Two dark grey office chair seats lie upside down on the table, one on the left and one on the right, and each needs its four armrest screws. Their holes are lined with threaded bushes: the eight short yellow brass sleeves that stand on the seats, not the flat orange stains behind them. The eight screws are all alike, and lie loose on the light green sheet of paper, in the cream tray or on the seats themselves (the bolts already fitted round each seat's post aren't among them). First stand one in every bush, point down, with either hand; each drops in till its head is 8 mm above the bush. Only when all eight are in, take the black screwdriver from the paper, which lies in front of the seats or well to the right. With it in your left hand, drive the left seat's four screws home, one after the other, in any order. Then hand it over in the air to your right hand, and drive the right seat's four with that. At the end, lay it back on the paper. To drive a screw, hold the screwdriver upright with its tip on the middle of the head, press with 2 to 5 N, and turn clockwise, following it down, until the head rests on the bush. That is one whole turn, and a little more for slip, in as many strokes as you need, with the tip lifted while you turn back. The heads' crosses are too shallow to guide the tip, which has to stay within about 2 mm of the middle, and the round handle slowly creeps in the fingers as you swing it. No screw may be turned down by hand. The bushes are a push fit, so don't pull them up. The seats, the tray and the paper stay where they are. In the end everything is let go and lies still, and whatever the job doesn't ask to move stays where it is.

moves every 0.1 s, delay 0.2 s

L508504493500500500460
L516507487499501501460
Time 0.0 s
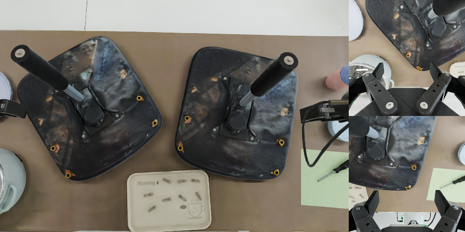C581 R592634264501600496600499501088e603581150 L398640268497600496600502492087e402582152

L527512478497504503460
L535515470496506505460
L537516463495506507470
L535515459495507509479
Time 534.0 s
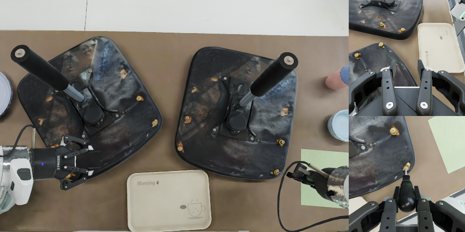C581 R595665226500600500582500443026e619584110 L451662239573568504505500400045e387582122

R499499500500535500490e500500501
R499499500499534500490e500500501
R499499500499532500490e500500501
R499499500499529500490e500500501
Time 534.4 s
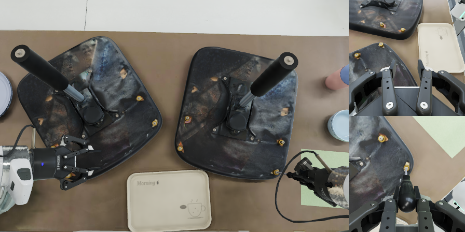C581 R594665226500600500556500417026e619584110 L451662239573568504505500400045e387582122

R499499500499525501490e500500501
R500499500499520501490e500500501
R500499500499514501490e500500501
R500499500499508501490e500500501
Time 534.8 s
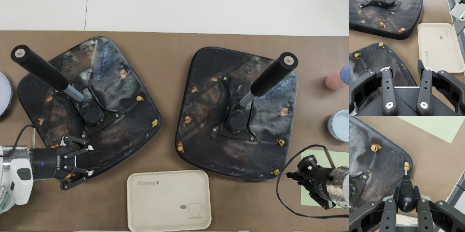C581 R594665226501600500530500404026e619584110 L451662239573568504505500400045e387582122

R500499500499504501490
hold
hold
hold
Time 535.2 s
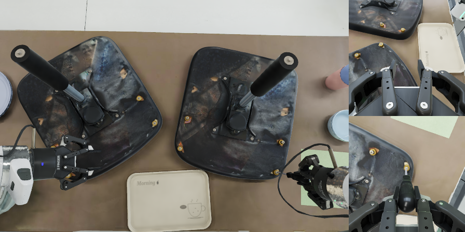C581 R594665226501600500521500402026e619584110 L451662239573568504505500400045e387582122

hold
R499499500499502501490e500500501
R499499500499505501490e500500501
R499499500499511501490e500500501
R499499500499517500490e500500501
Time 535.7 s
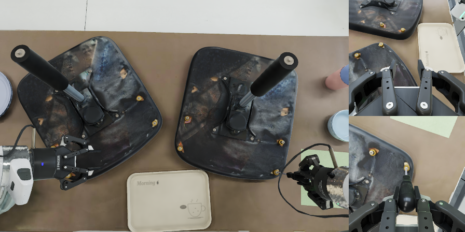C581 R594665226501600500519500402026e619584110 L451662239573568504505500400045e387582122

R499499500499522500490e500500501
R499499500499527500490e500500501
R499499500499530500490e500500501
R499499500499533500490e500500501
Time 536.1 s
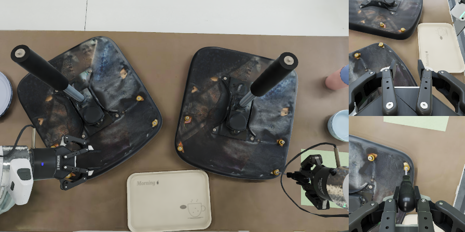C581 R594665226501600500501500400026e619584110 L451662239573568504505500400045e387582122

R499499500499534500490e500500501
R499499500499535500490e499500501
R499499500499534500490e499500501
R499499500499532500490e499500501
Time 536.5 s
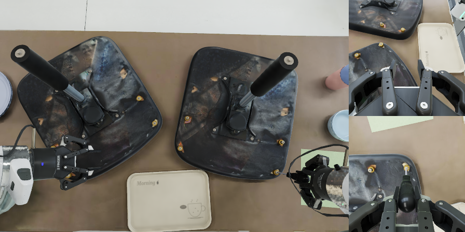C581 R594665226501600500467500406026e619584110 L451662239573568504505500400045e387582122

R499499500499529500490e499500501
R499499500499525500490e499500501
R499499500499520500490e499500501
R499499500499514500490e499500501
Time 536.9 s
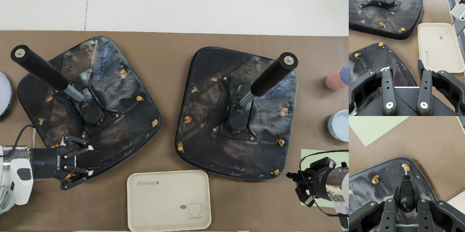C581 R594665226501600499438500422026e619584110 L451662239573568504505500400045e387582122

R499499500499508500490e499500501
R499499500499503500490
hold
hold
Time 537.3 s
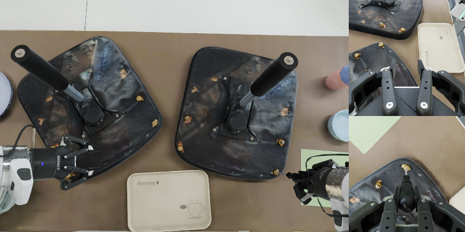C581 R594665226501600499427500431026e619584110 L451662239573568504505500400045e387582122

hold
R499489500
R499479500
R499480500
R499480503
R499485504
